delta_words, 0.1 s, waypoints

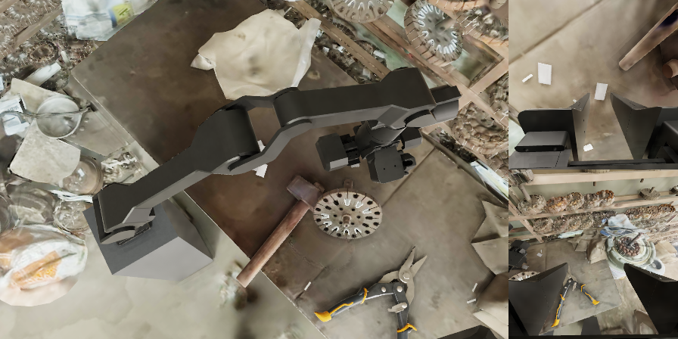R 297 473 -103, 66 66 36, 49 -2 -87, 86. L 204 729 254, -4 100 -2, -96 -4 -28, 31. Camera 749, 0 96 29, 100 0 0

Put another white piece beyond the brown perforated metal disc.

R right 0 open 1 L left 1 down 3 away 1 tipaway 0 close 1
